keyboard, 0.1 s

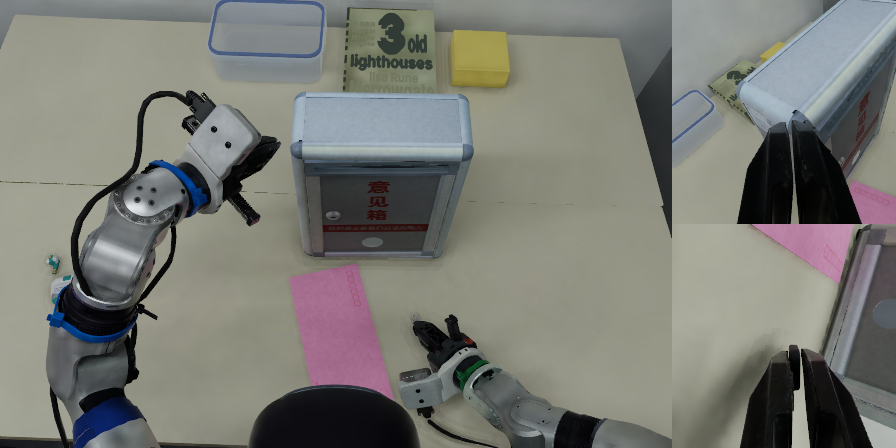R 120 846 287, -45 54 71, -30 -84 45, 5. L -73 553 398, 63 36 69, 65 24 -72, 0. Camera 870, 0 88 48, 100 0 0

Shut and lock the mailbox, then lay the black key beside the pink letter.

R> x5
